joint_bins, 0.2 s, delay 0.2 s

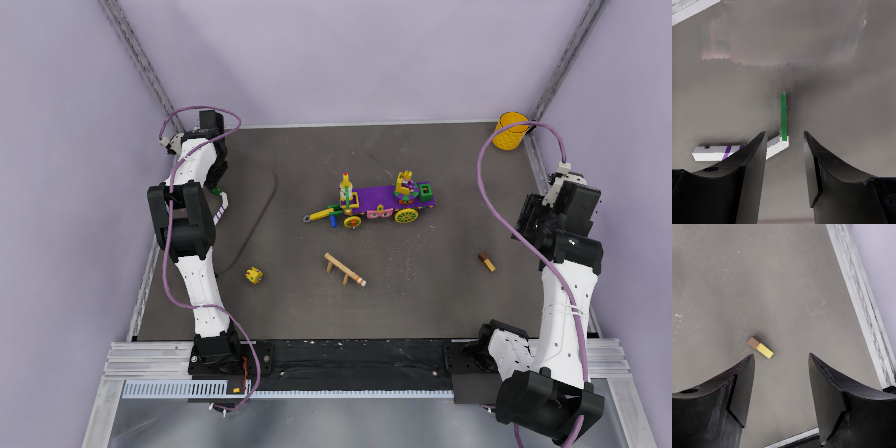R joints -21 52 54 -45 -1 0, 239 -395 197, 67 -25 -69, -34 -94 1, 48. L joints 5 125 106 -50 -30 -57, 485 414 74, 25 53 -81, 92 -39 3, 31. Camera -162 12 954, 49 4 -87, 0 -100 -4

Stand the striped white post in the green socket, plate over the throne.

128 128 128 128 128 128 138 128 129 129 127 128 128 89
